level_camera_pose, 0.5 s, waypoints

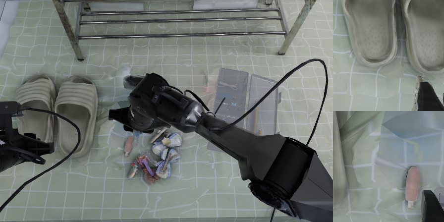R -71 676 295, -17 98 11, 98 18 -6, 17. L -288 593 226, -1 86 50, 100 -1 2, 20. Camera 761, 0 89 45, 100 0 0
R482669324483598511598518494017 L428648306499586550600499502020

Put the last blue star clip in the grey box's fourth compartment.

R503660333479597510587514547013 L428648306499586550600499502019
